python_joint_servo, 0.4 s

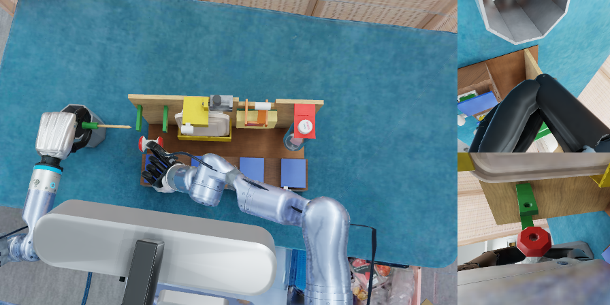R joints 97 -93 41 -74 93 43 26, 376 179 183, 80 58 -15, -18 -1 -98, 18, tips -14 95 110, -33 108 140, -35 76 91, -47 74 74, -60 69 60. L joints -16 -69 -15 -109 62 70 26, 401 333 181, 41 -49 -77, 91 11 41, 15, tips 7 97 112, 29 107 142, 31 83 91, 43 85 73, 56 79 58. Camera 228 -37 1107, 17 3 -98, 16 -99 0
right.servo_j([1.688, -1.624, 0.712, -1.293, 1.622, 0.757, 0.448])
right.gripper.move(0.018)
right.move_thumb(-0.014, 0.095, 0.110)
right.move_index(-0.033, 0.108, 0.140)
right.move_middle(-0.035, 0.076, 0.091)
right.move_ring(-0.047, 0.074, 0.074)
right.move_little(-0.060, 0.069, 0.060)
left.servo_j([-0.284, -1.206, -0.270, -1.900, 1.088, 1.221, 0.462])
left.gripper.move(0.015)
left.move_thumb(0.007, 0.097, 0.112)
left.move_index(0.029, 0.107, 0.142)
left.move_middle(0.031, 0.083, 0.091)
left.move_ring(0.043, 0.085, 0.073)
left.move_little(0.056, 0.079, 0.058)

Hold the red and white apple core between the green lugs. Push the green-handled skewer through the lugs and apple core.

right.servo_j([1.716, -1.659, 0.739, -1.155, 1.684, 0.810, 0.325])
right.gripper.move(0.000)
left.servo_j([-0.292, -1.218, -0.277, -1.928, 1.056, 1.240, 0.515])
left.gripper.move(0.000)
